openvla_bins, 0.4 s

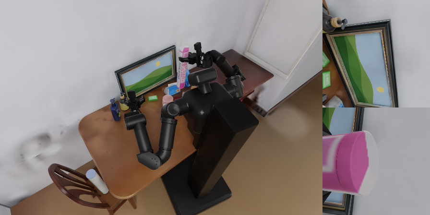R 165 -395 1446, -73 -33 59, 65 -59 48, 71. L -194 -77 1367, -11 -52 85, 99 -13 5, 107. Camera 1359, 0 -62 -78

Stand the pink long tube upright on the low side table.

201 95 160 129 154 160 71 63 176 98 116 79 62 254
